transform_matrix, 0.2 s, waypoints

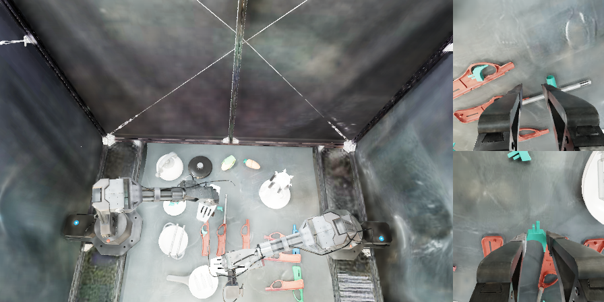R -129 -5 56, -1 -2 -100, -7 100 -2, 21. L 79 81 72, -1 0 -100, 94 -35 -1, 22. Camera -206 45 1264, 42 -2 -91, 2 -100 3
right matrix: -0.997 -0.074 -0.005 -0.129 -0.074 0.997 -0.021 -0.005 0.007 -0.021 -1.000 0.056; gripper: 0.021
left matrix: 0.346 0.938 -0.008 0.079 0.938 -0.346 0.004 0.081 0.001 -0.009 -1.000 0.072; gripper: 0.022

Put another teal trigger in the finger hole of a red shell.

right matrix: -0.999 0.032 -0.007 -0.078 0.032 0.999 -0.005 0.011 0.007 -0.005 -1.000 0.066; gripper: 0.010
left matrix: 0.756 0.654 0.001 0.029 0.654 -0.756 0.004 0.135 0.003 -0.002 -1.000 0.102
